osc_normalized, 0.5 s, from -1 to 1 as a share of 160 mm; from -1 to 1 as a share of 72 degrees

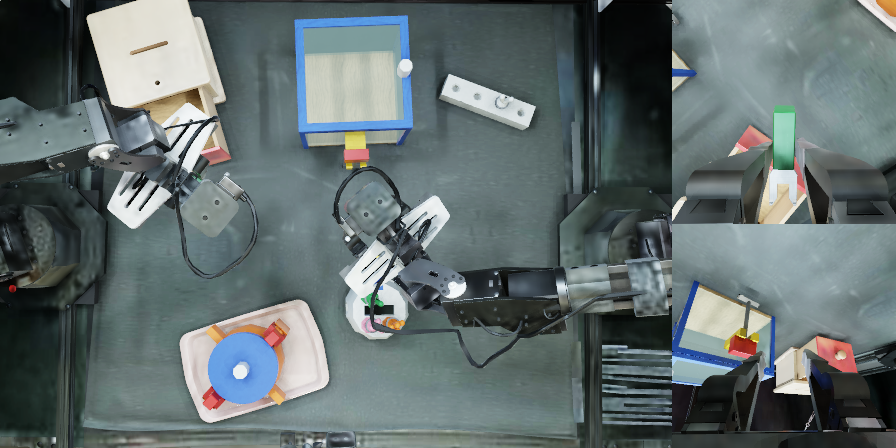R 46 -38 155, 47 45 -76, -68 74 1, 33. L 86 182 189, -11 -16 -98, -81 59 0, 15. Camera 0 -2 870, 5 0 -100, 1 -100 0

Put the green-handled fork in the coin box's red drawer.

[0.000, 0.000, 0.000, 0.000, 0.000, 0.000, -0.12, 0.437, 0.210, -0.296, 0.001, 0.001, 0.163, 1.00]
